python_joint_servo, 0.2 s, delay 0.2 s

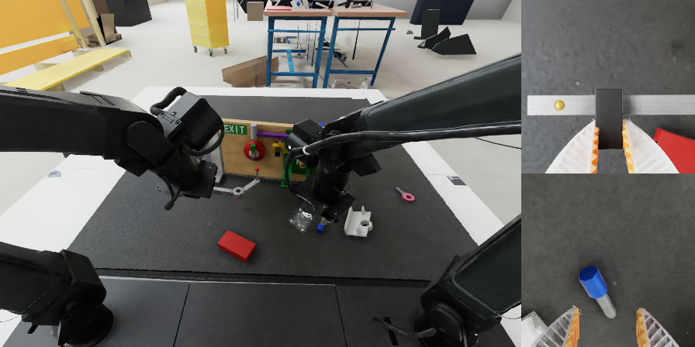R joints 44 87 49 -44 9 -97, 225 -128 71, 21 -3 -98, 68 72 12, 31. L joints -41 69 43 -39 -16 -29, 236 134 134, 49 -7 -87, -17 -99 -1, 13. Camera -123 -2 487, 76 2 -65, 2 -100 0
right.servo_j([0.775, 1.521, 0.850, -0.764, 0.155, -1.699])
right.gripper.move(0.031)
left.servo_j([-0.715, 1.207, 0.757, -0.674, -0.287, -0.506])
left.gripper.move(0.013)

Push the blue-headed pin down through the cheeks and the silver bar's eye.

right.servo_j([0.808, 1.540, 0.851, -0.766, 0.236, -1.738])
right.gripper.move(0.039)
left.gripper.move(0.000)
